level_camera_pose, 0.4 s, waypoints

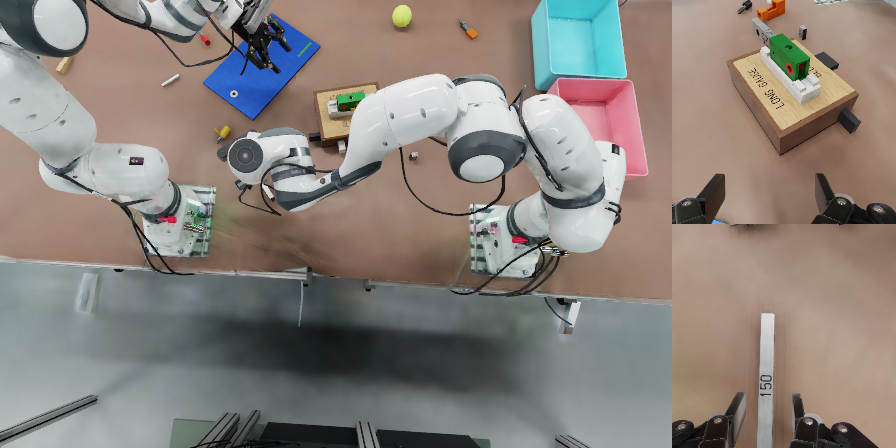R -223 963 359, -14 97 22, 83 -1 56, 39. L -155 874 696, 64 73 -25, -37 0 -93, 73. Camera 1035, 0 98 22, 100 0 0
R444741340486597522583499556039 L461719424564573475463500407073

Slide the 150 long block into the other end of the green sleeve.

R442749341485596522582500557038 L461719424564573475463500407074
